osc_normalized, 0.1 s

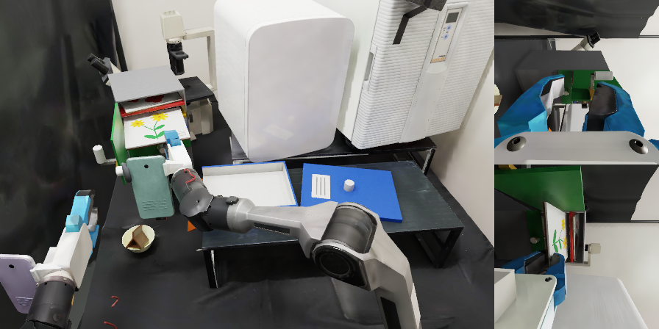R 517 139 274, 95 31 -5, 4 2 100, 7. L 360 302 222, 100 8 0, 0 1 100, 40. Camera -219 32 744, 79 -9 -61, -12 -99 -1

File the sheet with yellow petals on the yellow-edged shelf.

[0.012, -0.003, 0.000, 0.000, 0.000, 0.000, 1.00, 0.000, 0.000, 0.000, 0.000, 0.000, 0.000, 0.41]
